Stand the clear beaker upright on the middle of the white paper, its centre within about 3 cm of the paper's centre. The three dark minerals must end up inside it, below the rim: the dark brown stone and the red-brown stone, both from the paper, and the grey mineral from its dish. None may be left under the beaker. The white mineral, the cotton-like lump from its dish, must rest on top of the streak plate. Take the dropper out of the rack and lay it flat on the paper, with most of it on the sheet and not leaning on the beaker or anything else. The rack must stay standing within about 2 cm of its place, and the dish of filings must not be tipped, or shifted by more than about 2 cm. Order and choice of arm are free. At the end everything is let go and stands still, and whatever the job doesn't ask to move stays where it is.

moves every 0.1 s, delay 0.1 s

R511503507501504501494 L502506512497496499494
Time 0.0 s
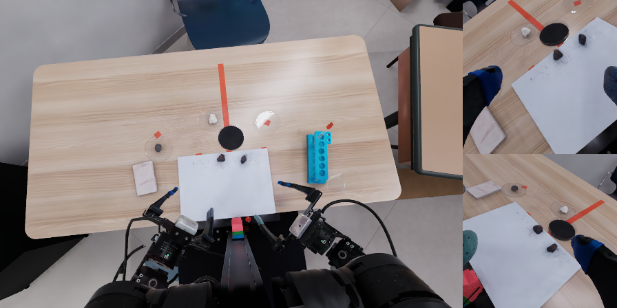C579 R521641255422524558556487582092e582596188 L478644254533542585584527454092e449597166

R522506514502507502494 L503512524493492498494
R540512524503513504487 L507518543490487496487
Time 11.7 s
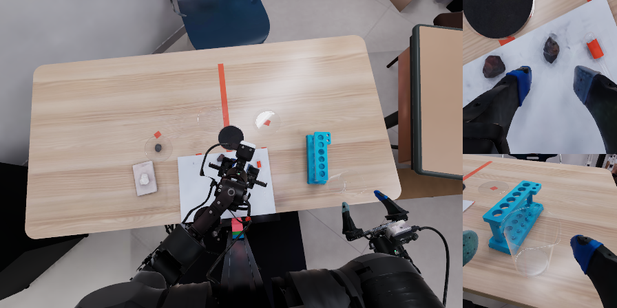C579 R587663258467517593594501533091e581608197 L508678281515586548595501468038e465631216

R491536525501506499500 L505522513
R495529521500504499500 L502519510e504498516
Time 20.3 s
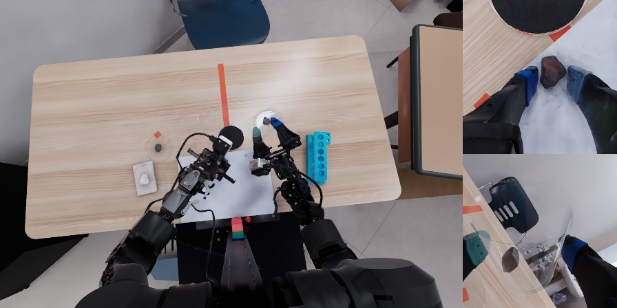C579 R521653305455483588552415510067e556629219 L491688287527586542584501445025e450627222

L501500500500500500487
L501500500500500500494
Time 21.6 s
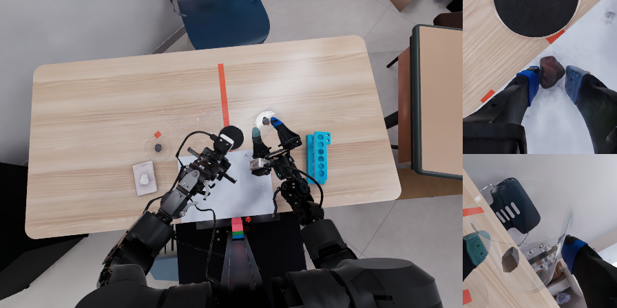C579 R520652305455483588555417512067e556629219 L492681286527586542584500445024e449627221

R499499499498499504500 L517442506499492482500
L524438509498489475500
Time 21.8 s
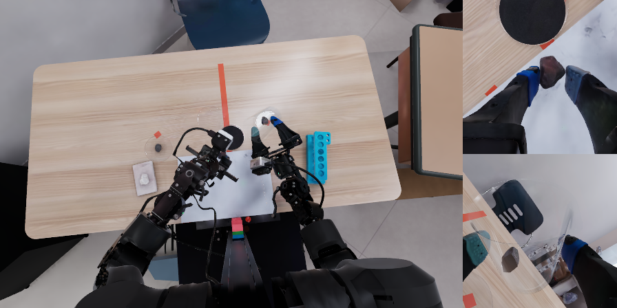C579 R520652305455483588558420514067e556629219 L494671287533584542585493448024e447626221

L527436510499487472500
L529436509499487472500
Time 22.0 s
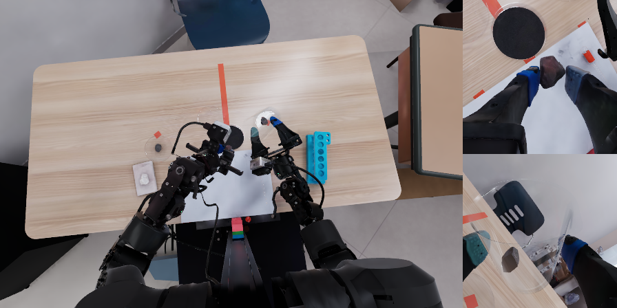C579 R520652305455483588558420515067e556629219 L499659288544578544587476457024e449627221

Re494501498 L533458515498490478500
Re494501498 L536478522499493483500e533506513
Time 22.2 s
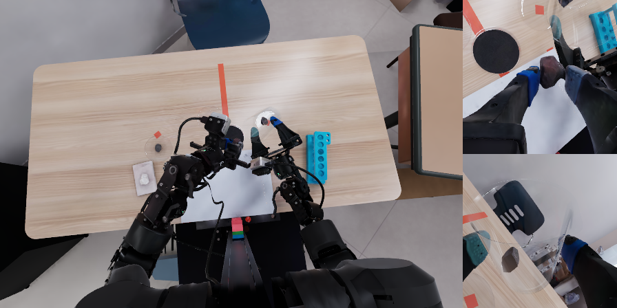C579 R520652305455483588559420515067e555629219 L505647290554570548584460464024e453628221

L529501522499496491500e526503514
L521514519499498497500
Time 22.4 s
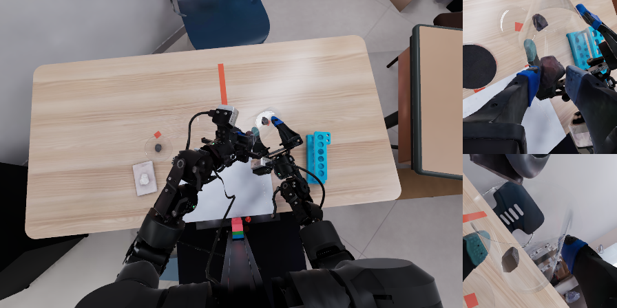C579 R520652305456483588559421515067e555629218 L513644295559564550581450468024e458629224

L513517514
L511512510
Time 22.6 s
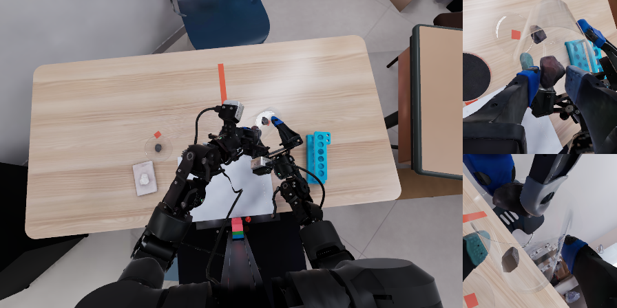C579 R520652305456483588559421515067e554629218 L516647298559563550581449470024e462629226

L504506506500500500514
L501502503500500500507e495498505
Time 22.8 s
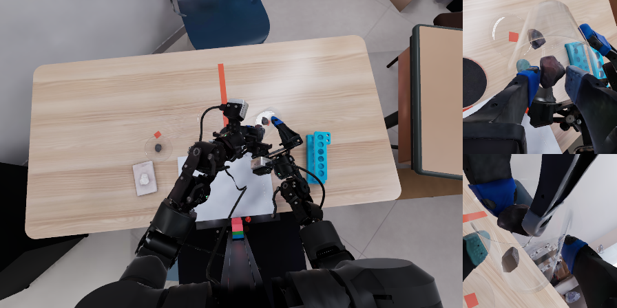C579 R520652305455483588559421515067e554629218 L518649300559564550580449470025e463629228

Le494498504
hold
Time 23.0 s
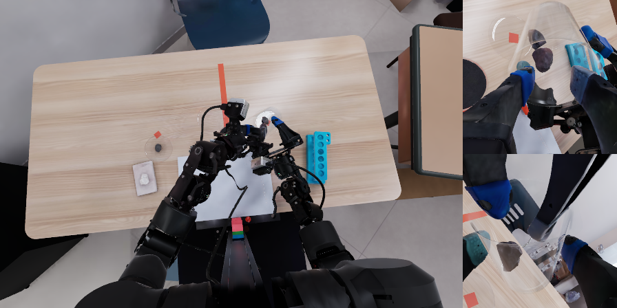C579 R521652305456483588559421515067e554629218 L518649300559563550580449469032e463628229

hold
hold
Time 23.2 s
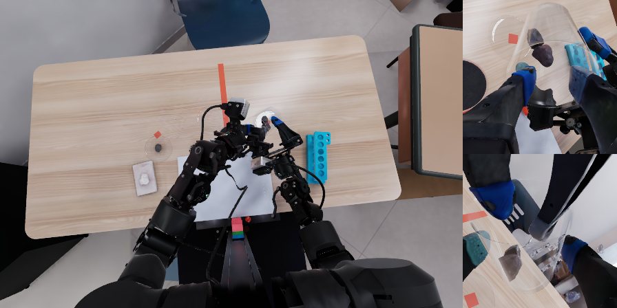C579 R520652305456483588559421515067e554629218 L518649300559563550580449469030e462628229

hold
hold
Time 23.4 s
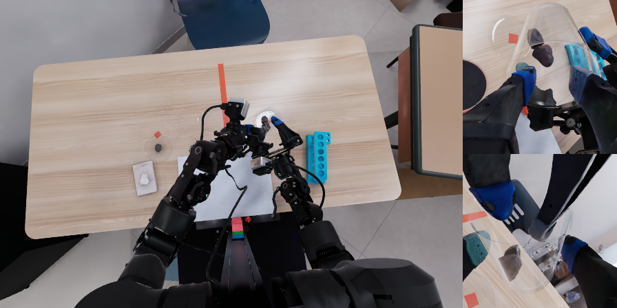C579 R520652305455483588559421515067e554629218 L518649300559563550580449469030e462628229

hold
hold
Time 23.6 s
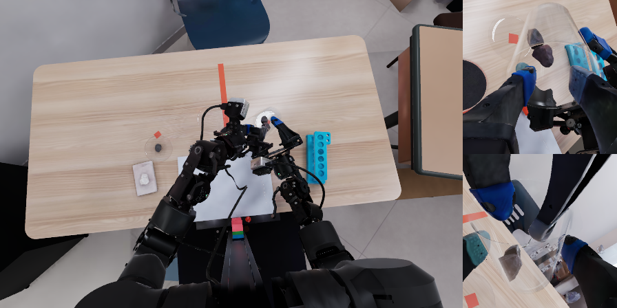C579 R520652305455483588559421515067e554629218 L518649300559563550580449469030e462628229

hold
L492493493
L484485486
L470481479500499502500
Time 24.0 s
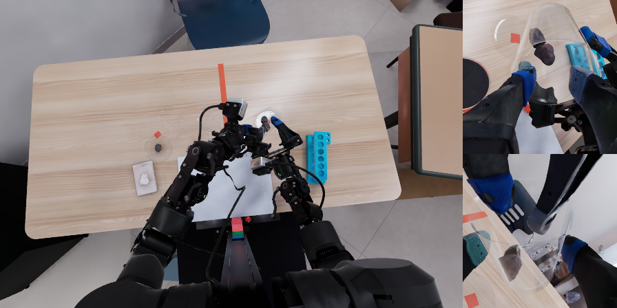C579 R520652305455483588559421515067e554629218 L516648299559564550581450469030e460628228

L458482477500497504500
L446500483499494508510
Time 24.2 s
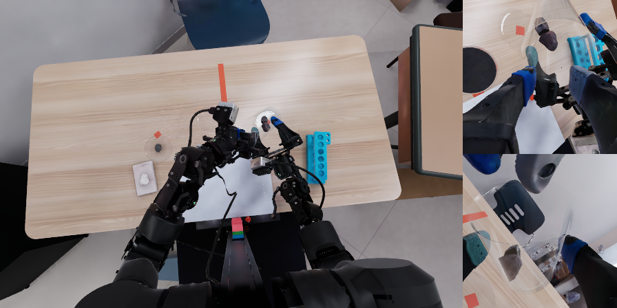C579 R520652305455483588559421515067e554629218 L509645295557565550582451470030e455628224

L440516490498491511510
L435527492497490513506
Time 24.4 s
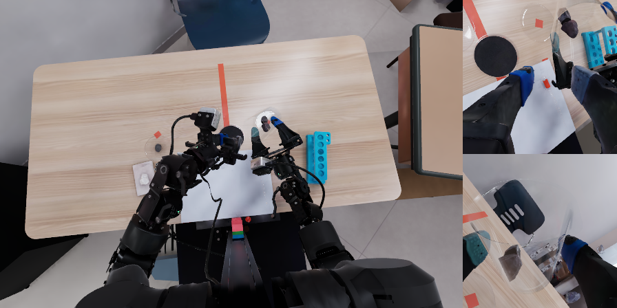C579 R520652305455483588559421515067e554629218 L498646292550569552586456475037e449627219

L436526493497491513500
L436526493497490514500
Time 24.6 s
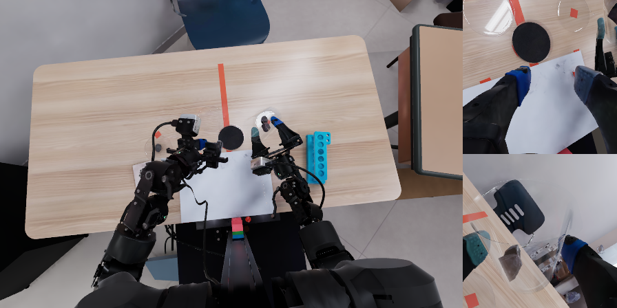C579 R520652305455483588559421515067e554629218 L485651290540575554592464482040e444625215

L435527493497489514500
L434529492496490514500
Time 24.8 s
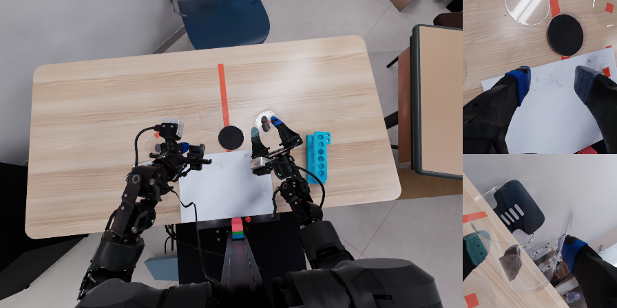C579 R520652305455483588559421515067e554629218 L472656289529579555595472489040e439623211

L433529492496490514500
L438531496496489514500
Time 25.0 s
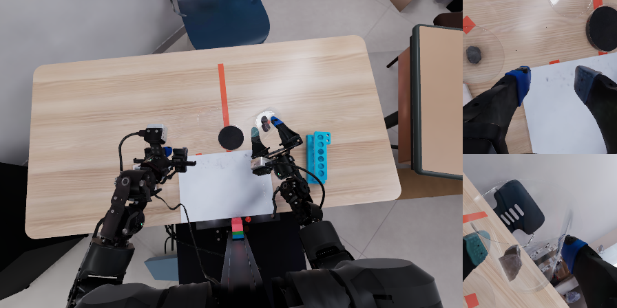C579 R520652305455483588559421515067e554629218 L459662287518582554598481497040e436620208

L443533498496489514500
L465530503497492510500
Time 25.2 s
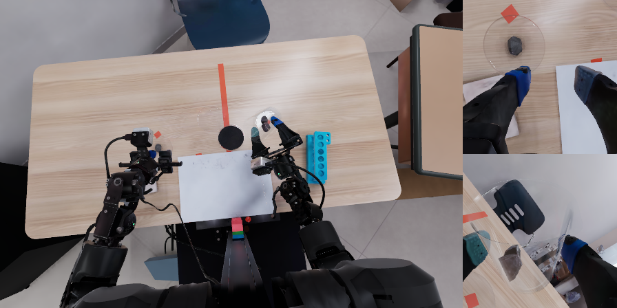C579 R520652305455483588559421515067e554629218 L447668286505585553600492505040e435619207

L484526509498495507500
L498515507499498503500
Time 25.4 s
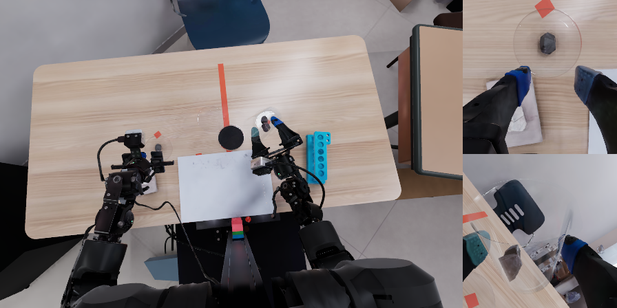C579 R520652305455483588559421515067e554629218 L440674287496586551599499510040e436620208

L499505502
hold
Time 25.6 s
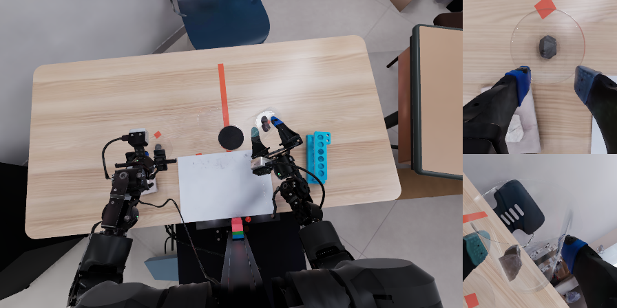C579 R520652305455483588559421515067e554629218 L440677288495586550599500511040e437621210

hold
hold
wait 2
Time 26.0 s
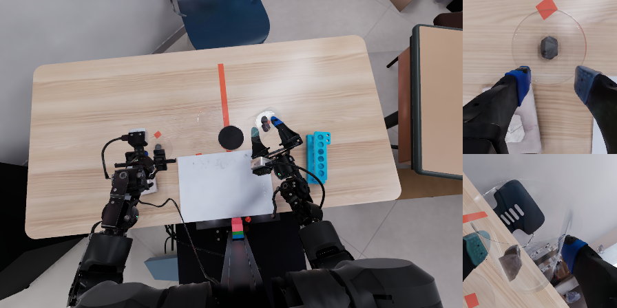C579 R520652305455483588559421515067e554629218 L440677288494586550599500511040e437621210

hold
L500508505
L499517511
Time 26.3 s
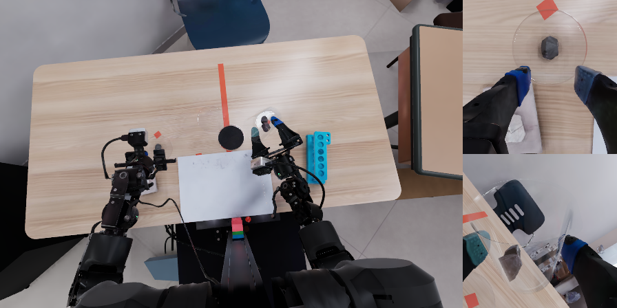C579 R520652305455483588559421515067e554629218 L439677289494586551599501511040e437621211

L501523513
L500524513
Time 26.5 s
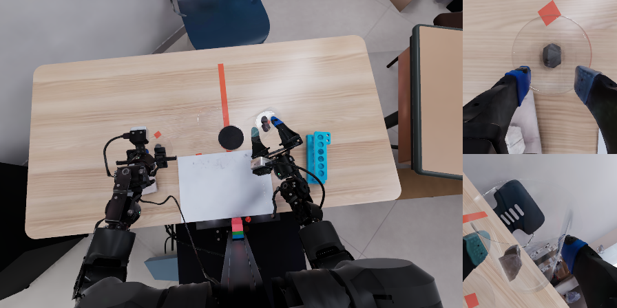C579 R520652305455483588559421515067e554629218 L439681291493586551599501511040e439622214

L500520510
L500515507
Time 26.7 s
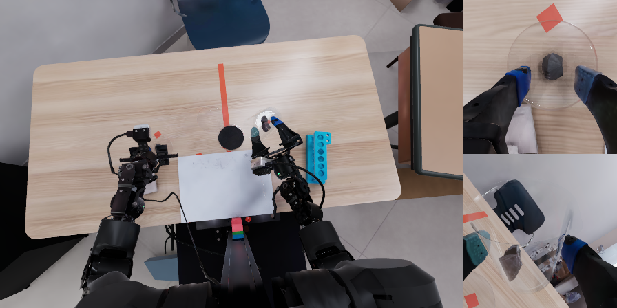C579 R520652305455483588559421515067e554629218 L439685294493586551599501511040e441623217

L500508503499500500494
L501503501499500500494
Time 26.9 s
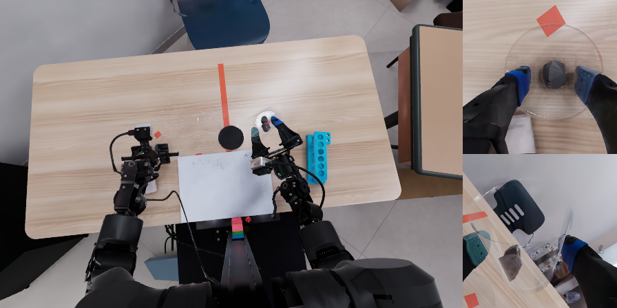C579 R520652305455483588559421515067e554629218 L438687295493586551599501512039e442624219

L502501499500500499487
L503501499500501499487
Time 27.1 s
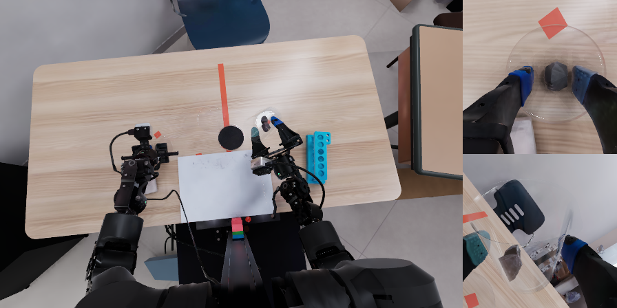C579 R520652305455483588559421515067e554629218 L438688295493586550599501512033e442624220

L502500500500501499487
L502500500500500500487
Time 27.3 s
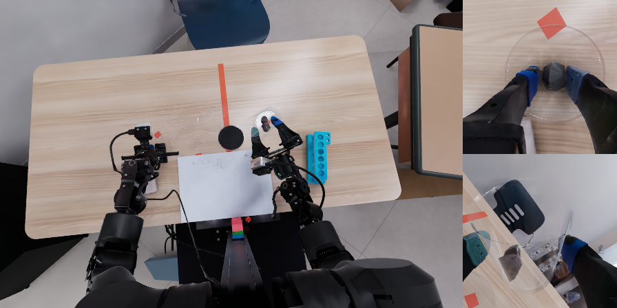C579 R520652305455483588559421515067e554629218 L438688295493586551599501512023e442624220

L501500499500500500488
L502500500500500499489
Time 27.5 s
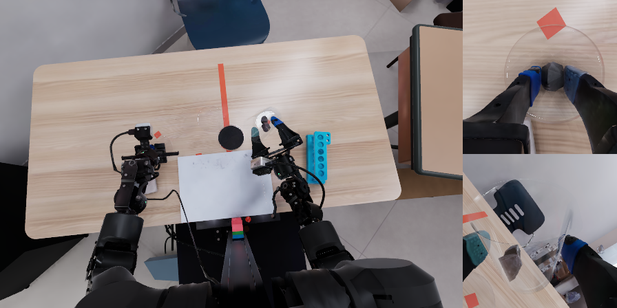C579 R520652305455483588559421515067e554629218 L438688295493586551599501512021e442624220

L501500500500500500494
L501500500500500500494
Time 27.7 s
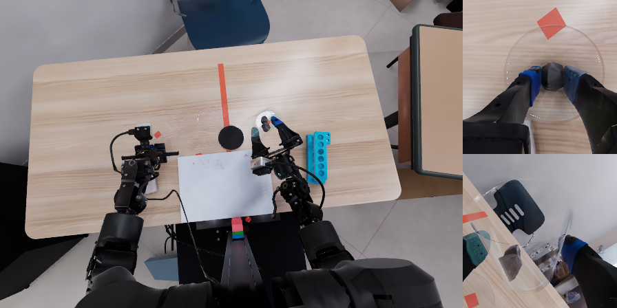C579 R520652305455483588559421515067e554629218 L438688295493586551599501512020e442624220

L501500500500500500494
L501500500500500500504
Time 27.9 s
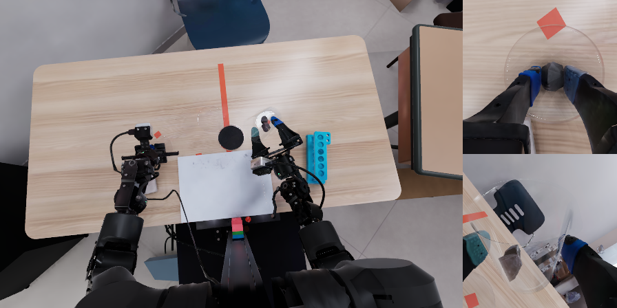C579 R520652305455483588559421515067e554629218 L439688295493586551599501512020e442624220

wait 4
R499500500498499502500 L500488500
R499500500496498504500 L500475499
R500499500496497505500 L508462499501502498500
